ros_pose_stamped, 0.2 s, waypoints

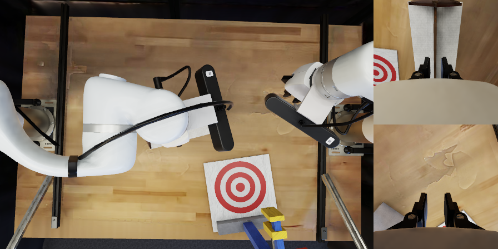R 83 -268 201, -1 2 -100, -53 -85 -1, 23. L 2 50 230, 1 -3 -100, 96 27 0, 17. Camera -20 20 860, 3 0 -100, 2 -100 0
right_pose: {position: {x: 0.0832, y: -0.2683, z: 0.2010}, orientation: {x: -0.961, y: 0.276, z: 0.008, w: 0.010}}
right_gripper: {position: 0.0229}
left_pose: {position: {x: 0.0016, y: 0.0495, z: 0.2299}, orientation: {x: 0.604, y: 0.797, z: -0.009, w: 0.011}}
left_gripper: {position: 0.0174}

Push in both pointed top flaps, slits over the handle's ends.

right_pose: {position: {x: 0.0730, y: -0.2297, z: 0.1955}, orientation: {x: -0.936, y: 0.349, z: 0.027, w: 0.037}}
right_gripper: {position: 0.0216}
left_pose: {position: {x: -0.0094, y: 0.0914, z: 0.2501}, orientation: {x: 0.602, y: 0.796, z: -0.043, w: 0.056}}
left_gripper: {position: 0.0184}
